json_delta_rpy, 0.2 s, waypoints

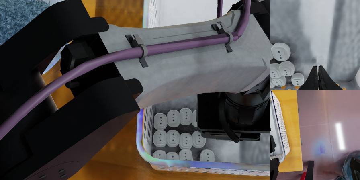R 273 -270 300, 45 1 -89, 2 -100 0, 90. L 261 -69 28, -9 -6 -99, 24 -97 4, 1. Camera 25 -6 770, 33 10 -94, 29 -96 0

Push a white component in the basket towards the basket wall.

{"right": {"position": {"x": 0.0, "y": 0.0, "z": 0.1}}, "left": {"position": {"x": -28.6, "y": -5.5, "z": -10.9}, "rotation": {"roll": 0.6, "pitch": 6.9, "yaw": 0.4}, "grip": 0.02}}
